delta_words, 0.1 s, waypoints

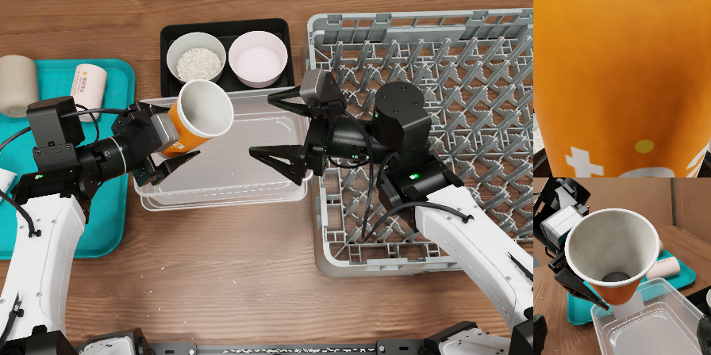R 4 628 292, -96 16 24, 27 22 94, 93. L -132 692 308, 76 40 51, 44 26 -86, 68. Camera 904, 0 95 32, 100 0 0

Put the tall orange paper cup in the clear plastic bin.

R left 5 down 3 near 1 tipaway 0 L right 2 up 8 near 1 tipaway 1 cw 1 tipright 1 close 3
